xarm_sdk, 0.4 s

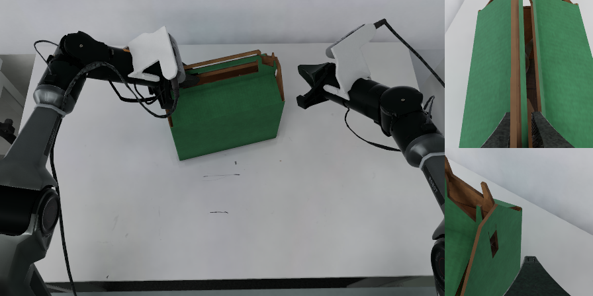R 462 -152 208, 69 55 -47, 62 -79 -1, 0. L 444 69 216, 25 -75 -61, -96 -27 -6, 14. Camera 4 -3 850, 42 1 -91, 0 -100 -1
right.set_servo_cartesian([462.0, -151.7, 208.0, -179.2, -61.9, 37.5])
right.set_gripper_position(0)
left.set_servo_cartesian([444.0, 68.5, 216.2, -174.5, -52.3, -78.9])
left.set_gripper_position(130)

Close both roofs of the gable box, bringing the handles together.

right.set_servo_cartesian([462.0, -151.5, 208.1, -179.1, -62.0, 37.4])
left.set_servo_cartesian([438.7, 61.5, 204.3, -178.0, -52.3, -76.7])
left.set_gripper_position(18)
